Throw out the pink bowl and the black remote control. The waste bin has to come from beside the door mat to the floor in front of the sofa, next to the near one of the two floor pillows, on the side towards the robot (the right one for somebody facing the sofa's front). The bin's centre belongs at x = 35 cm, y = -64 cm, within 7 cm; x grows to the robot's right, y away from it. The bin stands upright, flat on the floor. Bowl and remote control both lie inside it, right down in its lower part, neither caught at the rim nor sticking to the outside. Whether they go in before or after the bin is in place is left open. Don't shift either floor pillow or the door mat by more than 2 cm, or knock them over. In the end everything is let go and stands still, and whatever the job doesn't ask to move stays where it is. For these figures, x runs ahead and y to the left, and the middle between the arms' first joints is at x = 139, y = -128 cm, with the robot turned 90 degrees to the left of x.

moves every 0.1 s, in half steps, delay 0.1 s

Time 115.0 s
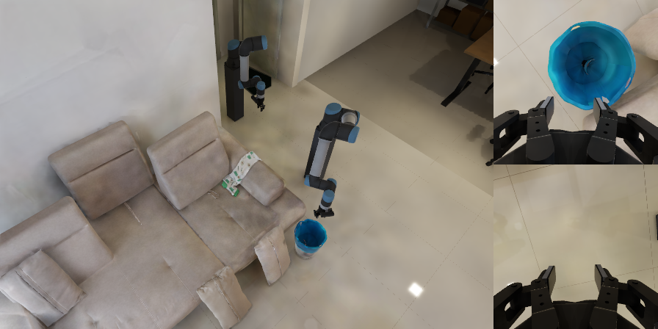C551 R534999864500600500451500587048 L633999558500600500401500490048

hold
hold
hold
hold
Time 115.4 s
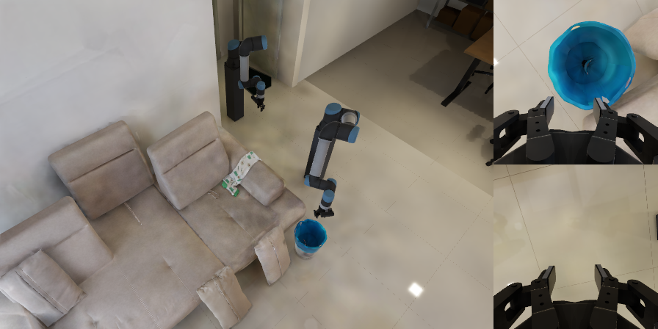C551 R534999864500600500451500587048 L633999558500600500401500490048

hold
hold
hold
hold
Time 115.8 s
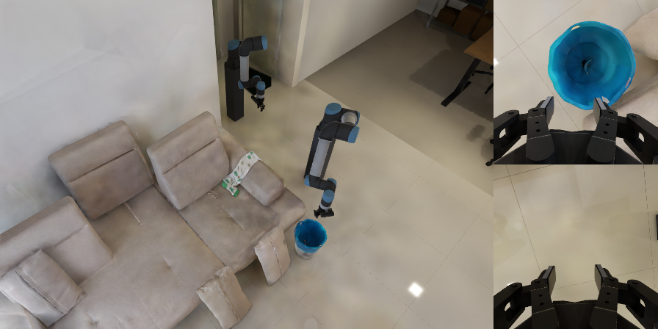C551 R534999864500600500451500587048 L633999558500600500401500490048

hold
hold
hold
